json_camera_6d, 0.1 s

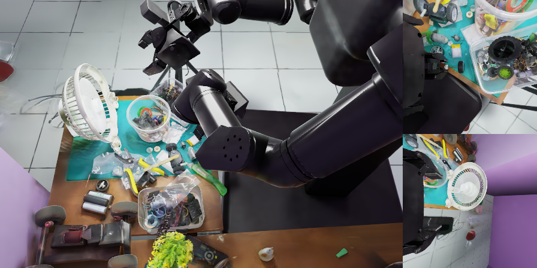R -186 -217 949, -79 45 41, -22 -84 50, 105. L 34 11 1010, -8 51 86, 82 -46 35, 20. Camera 889, 0 -53 -85
{"right": {"position": [-0.186, -0.217, 0.949], "rotation": [-0.568, -0.308, -0.763, -0.221, -0.836, 0.502], "gripper": 0.105}, "left": {"position": [0.034, 0.011, 1.010], "rotation": [-0.567, -0.731, 0.380, 0.820, -0.457, 0.346], "gripper": 0.020}}

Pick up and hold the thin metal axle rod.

{"right": {"position": [-0.186, -0.217, 0.949], "rotation": [-0.568, -0.308, -0.763, -0.221, -0.836, 0.502], "gripper": 0.105}, "left": {"position": [0.034, 0.015, 1.009], "rotation": [-0.567, -0.732, 0.377, 0.819, -0.454, 0.350], "gripper": 0.012}}
